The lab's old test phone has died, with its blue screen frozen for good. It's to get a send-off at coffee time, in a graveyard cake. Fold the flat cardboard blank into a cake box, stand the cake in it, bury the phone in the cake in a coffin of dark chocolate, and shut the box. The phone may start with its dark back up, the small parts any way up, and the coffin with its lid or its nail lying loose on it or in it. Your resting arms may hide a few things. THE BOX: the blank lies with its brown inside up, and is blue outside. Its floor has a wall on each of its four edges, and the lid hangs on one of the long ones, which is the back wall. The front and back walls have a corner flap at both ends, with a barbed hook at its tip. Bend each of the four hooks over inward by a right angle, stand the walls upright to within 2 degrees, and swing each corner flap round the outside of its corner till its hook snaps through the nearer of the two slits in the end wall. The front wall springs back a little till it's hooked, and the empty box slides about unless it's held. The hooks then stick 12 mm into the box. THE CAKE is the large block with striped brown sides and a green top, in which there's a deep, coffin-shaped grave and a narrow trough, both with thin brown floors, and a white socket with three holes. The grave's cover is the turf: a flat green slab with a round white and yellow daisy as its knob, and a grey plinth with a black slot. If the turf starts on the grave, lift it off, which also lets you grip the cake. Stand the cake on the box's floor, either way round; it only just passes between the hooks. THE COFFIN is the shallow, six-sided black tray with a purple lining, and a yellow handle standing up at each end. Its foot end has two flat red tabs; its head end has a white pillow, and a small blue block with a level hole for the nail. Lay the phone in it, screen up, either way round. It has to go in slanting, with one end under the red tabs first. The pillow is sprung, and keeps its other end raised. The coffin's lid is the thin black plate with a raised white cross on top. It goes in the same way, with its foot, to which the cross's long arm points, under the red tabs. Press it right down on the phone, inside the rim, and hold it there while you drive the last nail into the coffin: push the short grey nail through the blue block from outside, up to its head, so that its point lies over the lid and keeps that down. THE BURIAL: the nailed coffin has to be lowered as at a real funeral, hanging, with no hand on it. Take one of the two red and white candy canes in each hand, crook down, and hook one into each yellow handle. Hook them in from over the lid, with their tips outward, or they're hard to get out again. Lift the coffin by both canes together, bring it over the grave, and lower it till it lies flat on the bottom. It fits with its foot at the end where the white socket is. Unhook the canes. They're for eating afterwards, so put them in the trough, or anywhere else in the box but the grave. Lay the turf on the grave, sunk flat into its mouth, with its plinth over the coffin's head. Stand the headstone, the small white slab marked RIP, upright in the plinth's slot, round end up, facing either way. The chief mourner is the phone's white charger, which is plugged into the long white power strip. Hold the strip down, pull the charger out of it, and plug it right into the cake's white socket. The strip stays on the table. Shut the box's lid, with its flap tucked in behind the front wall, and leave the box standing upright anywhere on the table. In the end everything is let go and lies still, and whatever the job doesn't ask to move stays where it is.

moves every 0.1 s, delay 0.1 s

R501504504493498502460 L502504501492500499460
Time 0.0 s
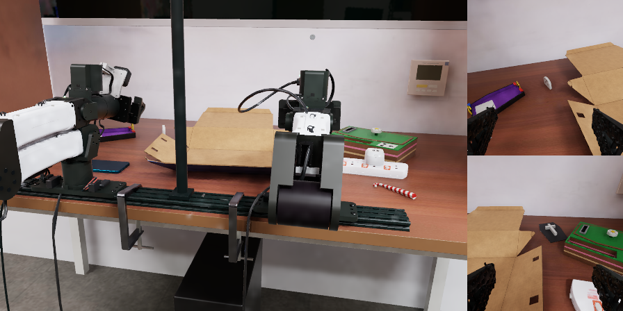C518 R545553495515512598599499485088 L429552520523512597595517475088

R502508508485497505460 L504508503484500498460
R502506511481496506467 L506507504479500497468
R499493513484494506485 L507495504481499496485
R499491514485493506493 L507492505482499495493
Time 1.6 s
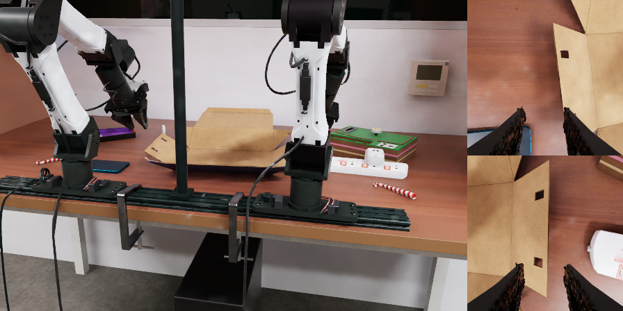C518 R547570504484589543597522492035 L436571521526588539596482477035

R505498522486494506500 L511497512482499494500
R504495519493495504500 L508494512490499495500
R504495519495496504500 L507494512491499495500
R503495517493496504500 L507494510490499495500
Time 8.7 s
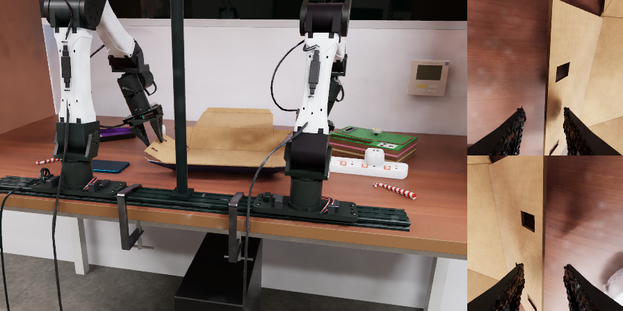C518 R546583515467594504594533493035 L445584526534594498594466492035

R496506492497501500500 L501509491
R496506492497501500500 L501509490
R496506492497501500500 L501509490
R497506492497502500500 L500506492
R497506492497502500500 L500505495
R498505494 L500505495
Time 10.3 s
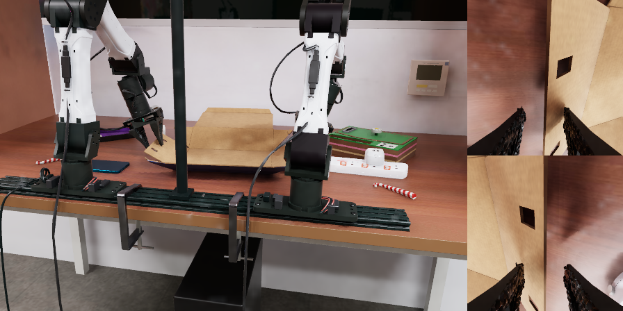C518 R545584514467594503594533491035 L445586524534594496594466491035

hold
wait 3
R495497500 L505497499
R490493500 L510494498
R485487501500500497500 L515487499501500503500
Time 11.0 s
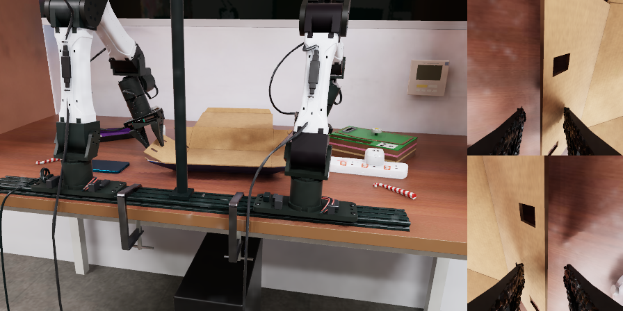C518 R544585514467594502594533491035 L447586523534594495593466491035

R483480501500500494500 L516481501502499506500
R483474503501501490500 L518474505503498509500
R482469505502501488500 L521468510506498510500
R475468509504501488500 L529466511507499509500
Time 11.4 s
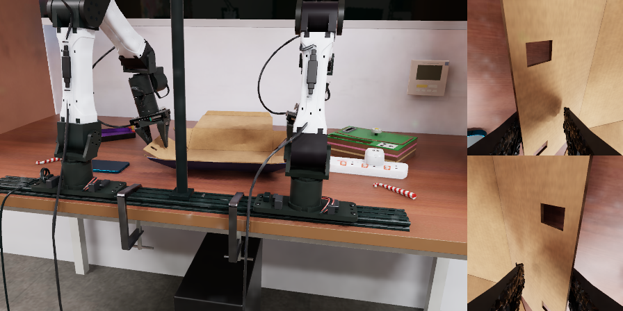C518 R540582512478597497597522490035 L449584520520598492597479491035

R469468511505500488500 L535467511507499508500
R475473511505501493500 L528475511506498503500
R476476511505501495500 L526482509504497503500
R477479511505501496500 L524487506502497504500
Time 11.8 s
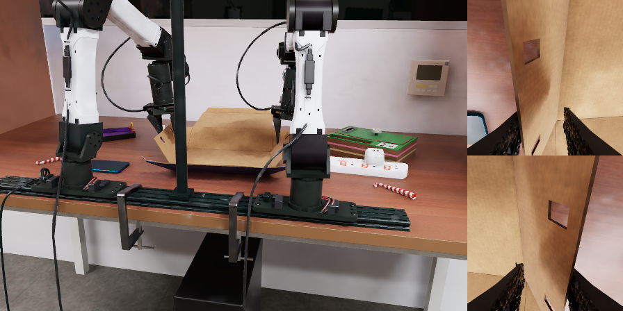C518 R534578513492600496599508491035 L456578521509600497599490489035

R475479511505501496500 L528486506503498503500
R478481510505500499500 L524487507503498500500
R480483509505500501500 L521489506503498499500
R481484509504500502500 L520490506502498499500
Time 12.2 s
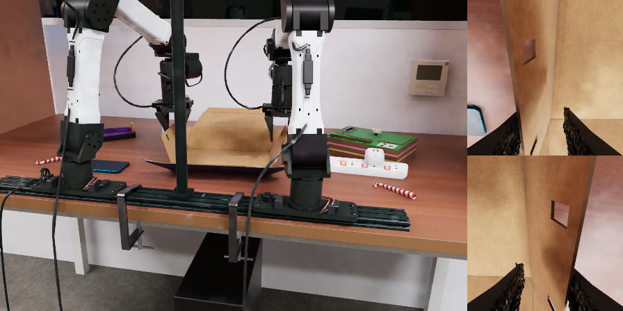C518 R531577513499600496599501490035 L460576521502600497599497489035

R479484509504499502500 L521489506502499499500
R479484509504499501500 L522489506
R480486509504499501500 L521490506502499498500
R481487509503499500500 L521490506502499498500
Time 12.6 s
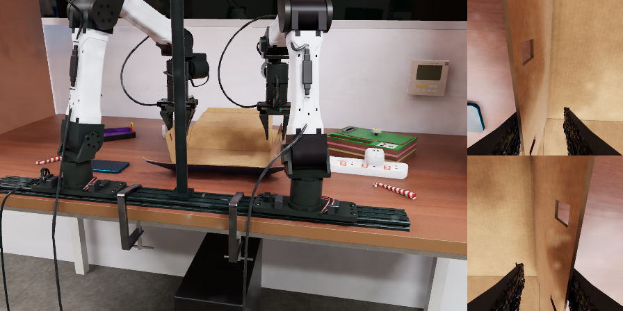C518 R527575514502600497599498490035 L462576521498600498599501489035

R484488508503499501500 L519490506502499498500
R487490508503499502500 L517490506502499497500
R489492507502499503500 L515490506502499496500
R489492507502499503500 L514490506502499495500
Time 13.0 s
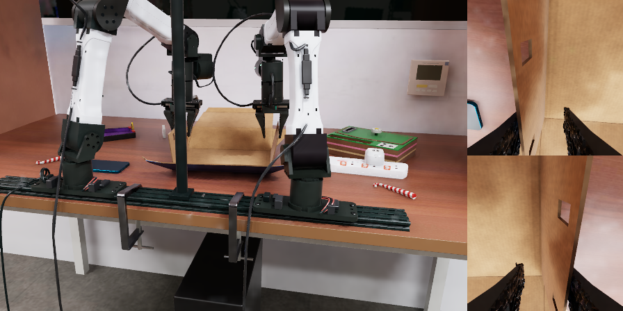C518 R526574514504600498599495490035 L464576521496600498599504490035

R489492507502499504500 L513490506502500495500
R489492507502499504500 L513490506502500495500
R489492507502499504500 L513490506502500495500
R488492507502499504500 L513490506502500495500
R488492507502499504500 L513490506502500495500
R490494506502499504500 L513490506502500495500
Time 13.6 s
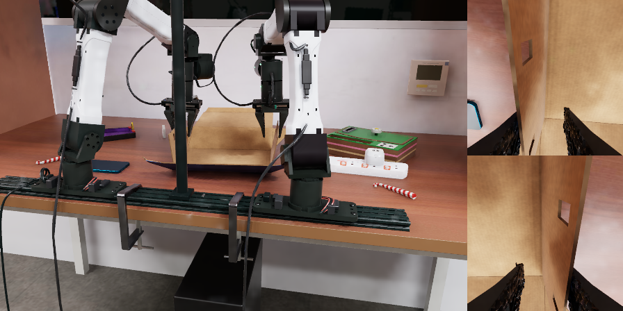C518 R525574515504600498599495490035 L464576521496600498599504490035

R491495505502499504500 L511492504502500496500
R491495504501499503500 L508495501
R491495504501499503500 L505498500
R491495504501498503500 L505498500
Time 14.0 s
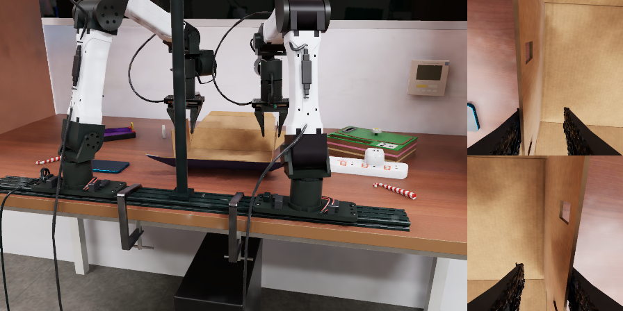C518 R525573515504600498599496489035 L466574522498600500600502490035

R491495504501498503500 L505498500
R491495504501498503500 L504498500
R491495505502498503500 L504498500
R491495505502498503500 L504498500
R491496504501498503500 L504498500
R491495503501498503500 L504498500
R491495503501498503500 L504498500
R491496504501498503500 L504498500
R491495504501498503500 L503498500
R491495504501498503500 L502498501
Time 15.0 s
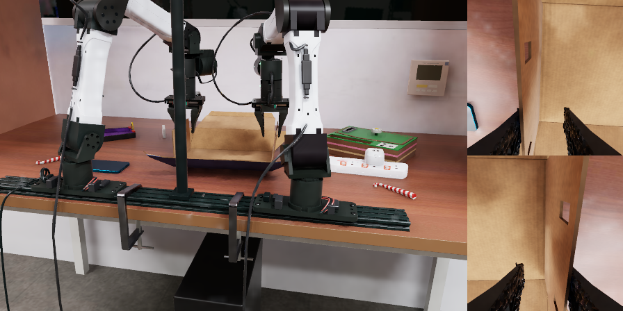C518 R525573515504600498599496489035 L467574522499600499600501490035

R491496504501498503500
R491496504501498503500
R491496503501498503500
R491496503501498503500
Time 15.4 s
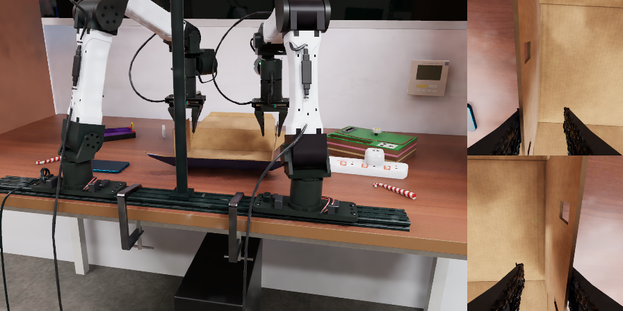C518 R525573515504600499599496489035 L467574522500600500600500490035

R494497503501498502466 L498500501500500501465
R496497503501498501466 L495501501500500502465
R498498502500498501488 L493502501500500503489
R495499502500499503500 L494502501500499502500
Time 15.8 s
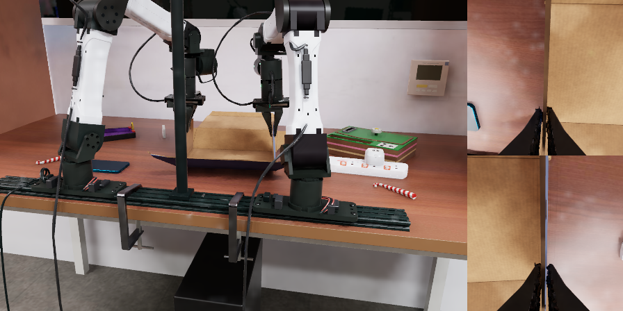C518 R526573515507600499599493490003 L467573522498600500599502489003

R494498502500499503500 L494502501
R494499502500499503500 L494502501
R493499502500499503498 L494502501
R493499502500499504499 L494502501
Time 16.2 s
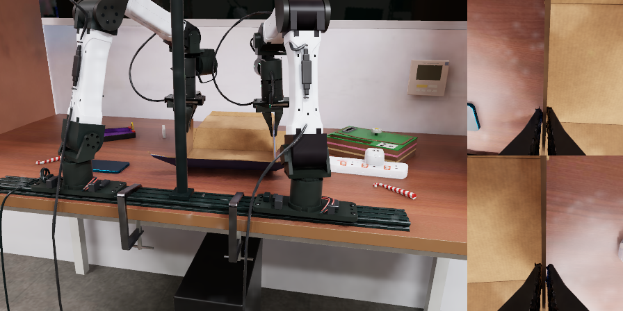C518 R527573515508600499599492490002 L467573522498600500599502489003

R493498502500499504499 L494502501
R493499502500499504499 L494502501
R493499502500499504499 L495502501
R493498502500499504499 L495502500
R493498502500499504499 L496502500
R493498502500499504499 L496502500
R493499502500499504499 L496502500
R493499502500499504499 L496502500
R493499502500499504499 L496502500
R493499501500499504499 L496502500
R493499502500499504499 L497502499
R493499501500499504499 L497502499
R493499501500499504499 L497502499
R493499502500499504499 L497502499
R491496503500500504499 L496498503
R489493505500502504499 L494494506500502502498
R487493507501503504499 L493493512500503501498
R487493509502505503499 L495494518501505501498
R491494507502505502499 L498496515501505500498
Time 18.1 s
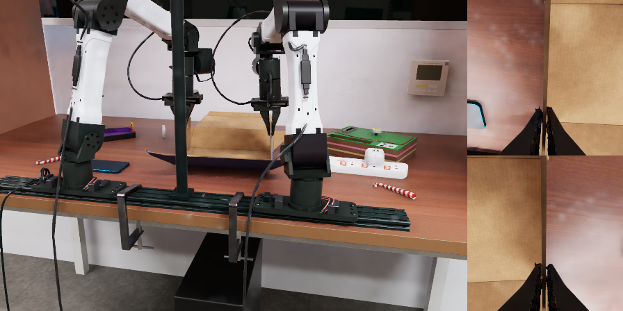C518 R524573517506600498599494488002 L464572524497600499599503488003

R492495507502504501499 L498498513501505500498
R492495506502504501499 L498498512501504500498
R492495507502504501499 L499498513501504500498
R493495506502504501499 L500498511501504500498
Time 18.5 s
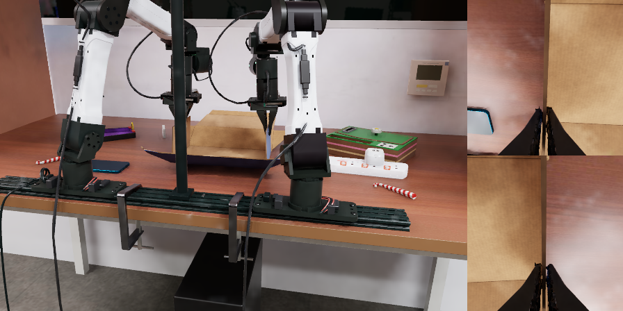C518 R523573518506600498599494485002 L463573527497600500599503484003

R494496506502503501499 L500499510501504500498
R494497506502503501499 L500500510501504500498
R494499506501503501499 L500502511501504500498
R494499505501503501499 L500503511501503500498
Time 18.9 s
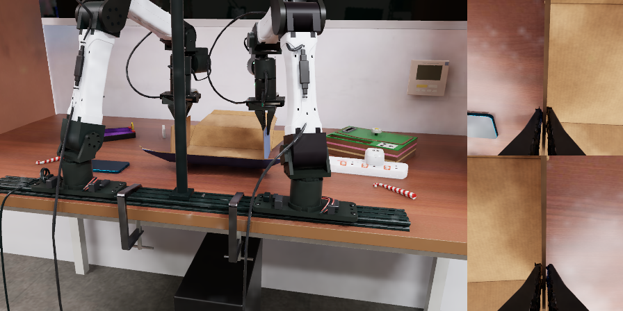C518 R522573518506600498598494483002 L462573529496600500598503482003

R495499504 L501502508
R496499503 L502501506
R497499503 L502500505
R497499503 L502500505
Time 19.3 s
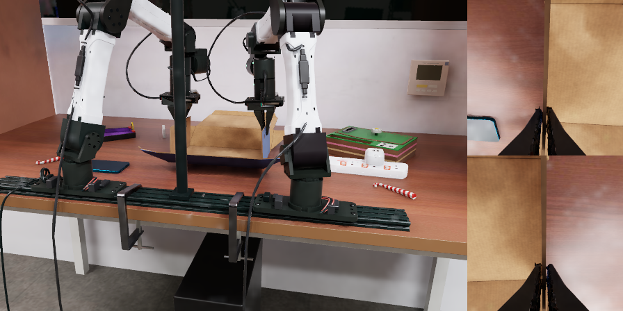C518 R521573519506600498598494482002 L462574530496600500598503481003

R497499503 L502500505
R497499503 L502500505
R497499503 L502500504
R497499503 L502499503
R497499502 L501499502
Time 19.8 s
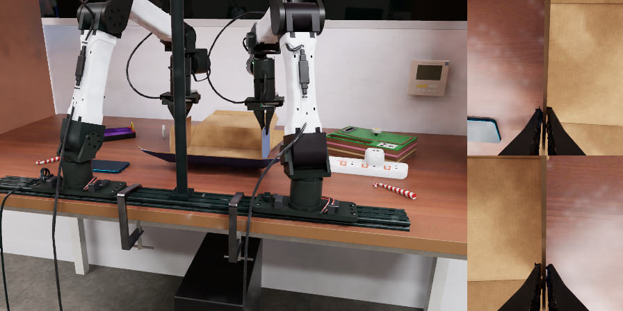C518 R521573519506600498598494481002 L462574531496600500598504480003

R497499502 L502499502
R497499501 L502499501
R498499501 L502499501
R498499501 L502499501
R498499501
R498499501 L502499501
R498499501 L502499501
R498499501
R498499501
R498499501
R498499501500500501523 L501499500500500499522
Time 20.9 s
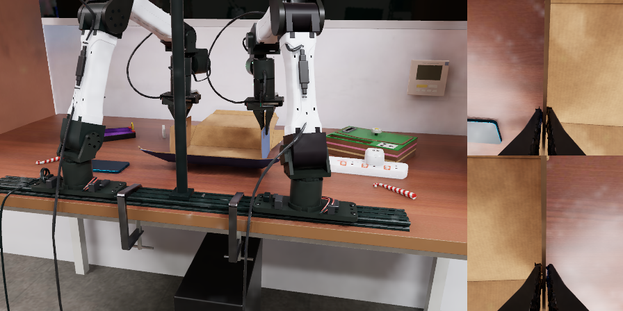C518 R521573519506600498598494481002 L462574531496600500598504480003

R498499500500500501523 L500499500500500499522
R501499500500500500515 L500499499500500500515
R508500500500501497500 L498500497
R509500500500501497500 L498500498
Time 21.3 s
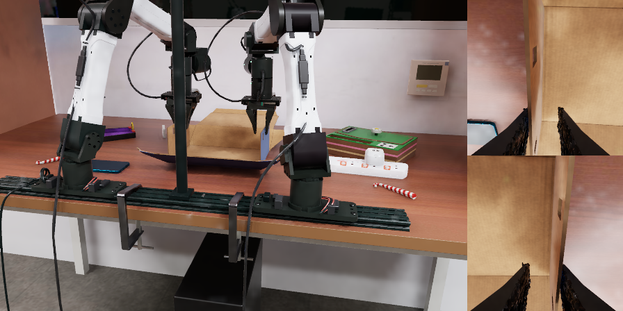C518 R518573519502600498598498481024 L463573532497600501598503480024

R509500501501501497500 L498501498
R509500501501500497500 L498501497
R509501500500500497500 L498500497
R509501500500500497500 L498500498
R509500500500500497500 L498500498
R509501500500500497500 L498500498
R509500500500500497500 L498500498
R509501500500500497500 L498501497
R509501500500500497500 L498500498
R509500500500500497500 L498500498
R509500500500500497500 L498500498
R509500501500500497500 L498500498
R509500501501500497500 L498500498
R509500501501500497500 L498501498
R509490500500500497536 L499491497499501500510
R508479500500500497536 L499481497499501500510
R505465502504500495517 L501471504500500497505
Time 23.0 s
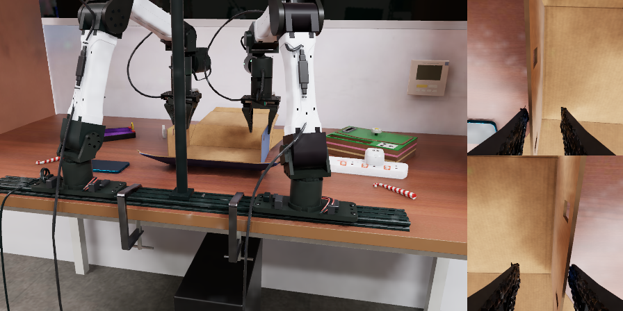C518 R517571520500600498598500481051 L463572532497600501598503480031

R502459503507500494500 L502467511501500493500
R492462504513501493500 L501473520502499488500
R484464507520501493500 L498480526502500485500
R491471505518502493500 L498489518500501488500
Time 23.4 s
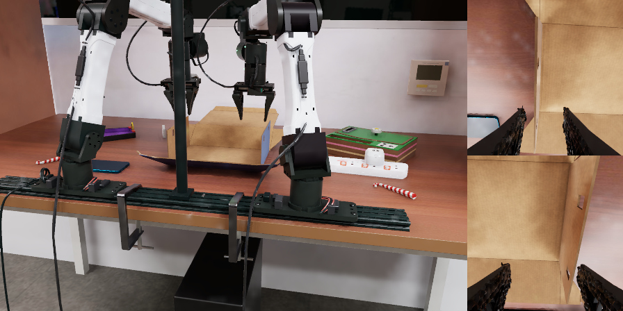C518 R511562520499600503599502483059 L463563537504600502598496483034

R492483505519504491500 L501493521500502486500
R490496505521505490500 L504497526500503483500
R491512502520506489500 L503500531501502481500
R494521499518506488500 L503500530501502480500
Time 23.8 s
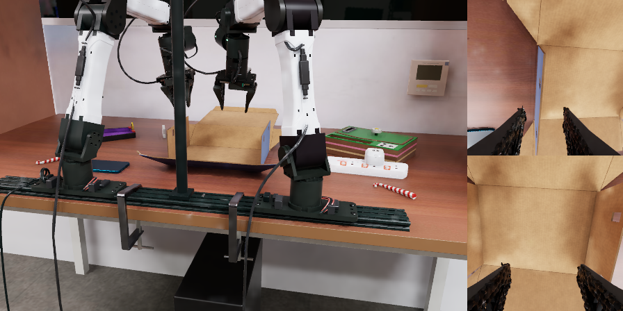C518 R498558524496597525599507487059 L462561545519598504597482486034

R506521499514508488500 L505500522500503483500
R517526499510508488500 L506500524500504482500
R522531501508508489500 L506501529501503480500
R525523500506507490500 L504501522502503484500
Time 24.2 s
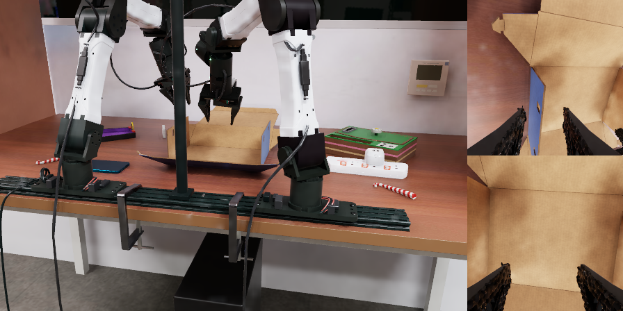C518 R490567524498593537599507487059 L462561555535593505593466487034

R526526499503506490500 L504502522501502483500
R525531500503505490500 L506502526502503481500
R525538499502505490500 L505505534503502477500
R526544496499505489500 L503508535502502476500
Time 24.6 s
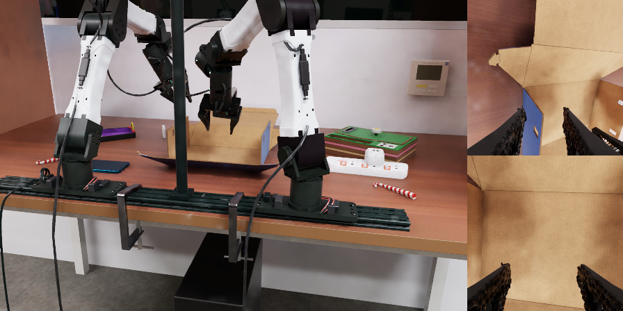C518 R490576525498591542598509485059 L463563566553584508585448487034

R526540496499505489500 L504508534501502476500
R526534497500504489500 L506506534502502475500
R525527497501504489500 L506507531503502476500
R525523497500504489500 L505507527502502478500
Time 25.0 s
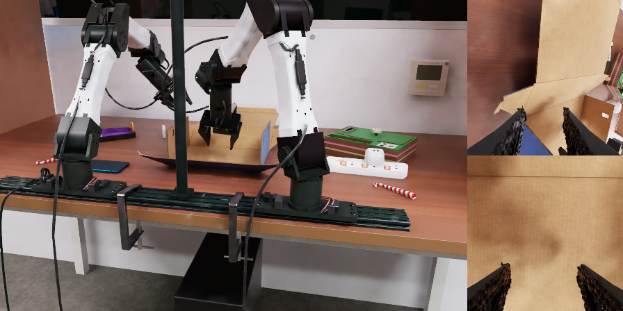C518 R490585525498591541599508485059 L463568578568572511573433488034

R526519497500504489500 L504505521501502481500
R525516497501504490500 L504504517501502483500
R525513497501504490500 L503502513501501486500
R525512497501504490500 L502502511500501488500
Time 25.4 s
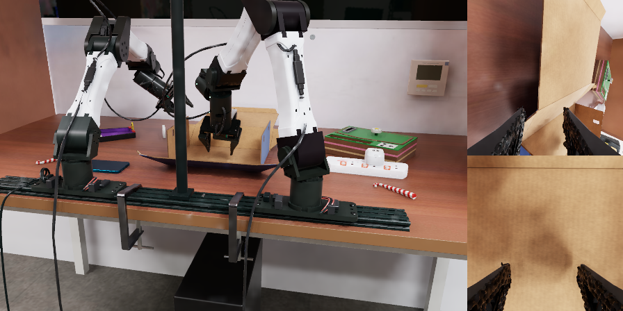C518 R490589525499592540599508485059 L463572585579560512561422486034

R525511497501504490500 L501501509500500490500
R525511497501504490500 L501502508500500491500
R525511497501504489500 L500502507499500492500
R525511497501504489500 L499504506499500493500
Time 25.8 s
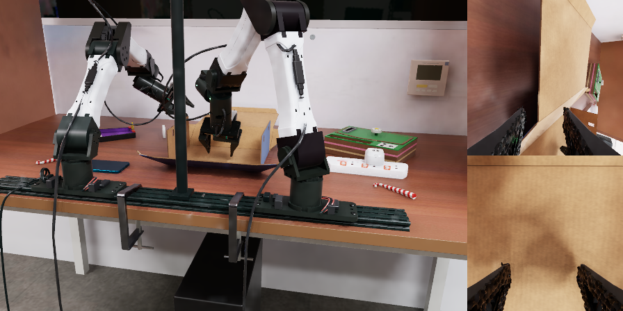C518 R490590525499591540599508485059 L464573589584553512554417486034

R525511497501504490500 L499504507500500493500
R525510497501504490500 L499503505500500494500
R525509497500504490500 L499501503499501495500
R525509497500504490500 L499500501499501496500
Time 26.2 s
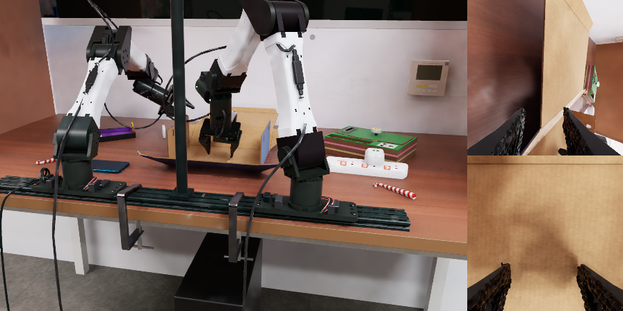C518 R490590525499591541599508485059 L464574591586549513551415486034

R525508497501504490500 L498499501
R525507497501504490500 L498500499
R525507497501504490500 L498501499
R525507497501504490500 L498501499
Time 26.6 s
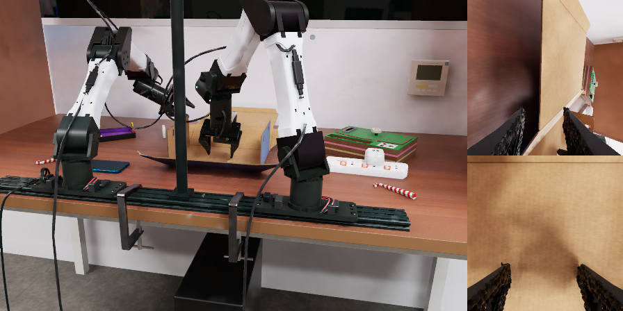C518 R490590525499592540599508485059 L465574591586549513550415485034

R525507497501504490500 L498501499
R525507497501504490500 L498502499
R522506498501504491500 L498502499
R519506497500503492500 L497502499
R516505497500502494500 L497502499
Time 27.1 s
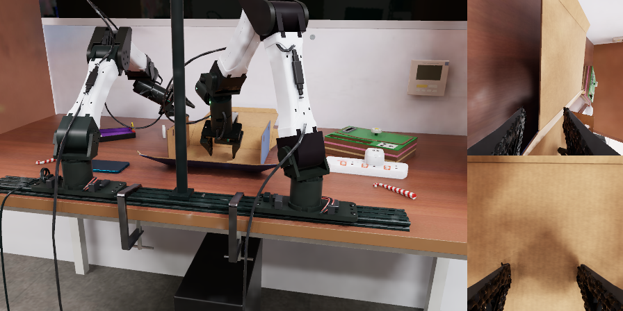C518 R492591524503591542599504484059 L465574591587549513550415485034

R513505497499502495500 L498501499
R512505497499502495500 L498501498
R512504497499502496500 L498502498
R512504497499501496500 L498502498
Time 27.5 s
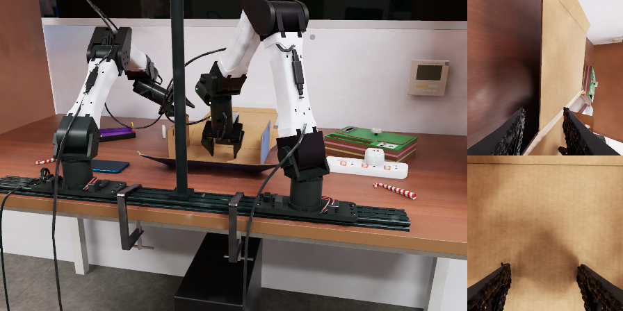C518 R493591524504591542599503483059 L465574591587548513550415485034

R511504497499501496500 L498502498
R511505497499501496500 L498502498
R511504497499502496500 L498502498
R511504497499502496500 L498502498
R511504497499501496500 L498502498
R511504497499501496500 L498502498
R510504497499501496500 L499502498
